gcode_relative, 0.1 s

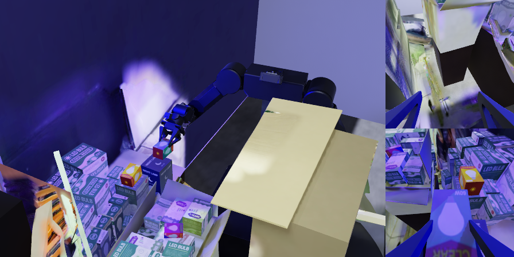R 512 -360 299, 88 -9 -46, -10 -99 0, 42. L 377 57 172, 82 -36 -45, -41 -91 -1, 74. Base. Camera 1877 346 1427, -76 -32 -56, -39 92 0

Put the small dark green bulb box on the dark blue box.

T1 G91 G1 X-2.2 Y-8.2 Z-9.0 A-0.1 B0.4 C-0.3 S36.3
T2 G91 G1 X0.0 Y0.0 Z0.0 A0.0 B0.0 C0.0 S75.3
